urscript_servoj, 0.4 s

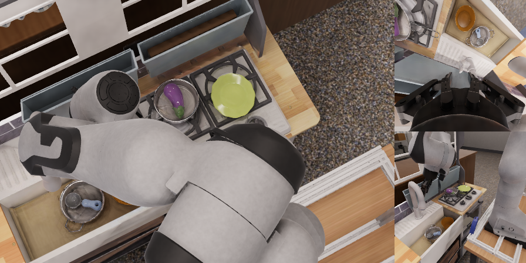R joints 5 -6 22 -159 60 173 75, 418 145 133, 31 24 -92, -48 88 6, 42. Camera -61 124 1433, 26 -13 -96, -46 -89 0
servoj([0.0812, -0.0964, 0.3802, -2.7723, 1.0505, 3.0194, 1.3090])
rq_move(128)

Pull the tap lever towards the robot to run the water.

servoj([0.1171, 0.0468, 0.3822, -2.6875, 1.2836, 3.0983, 1.0896])
rq_move(182)
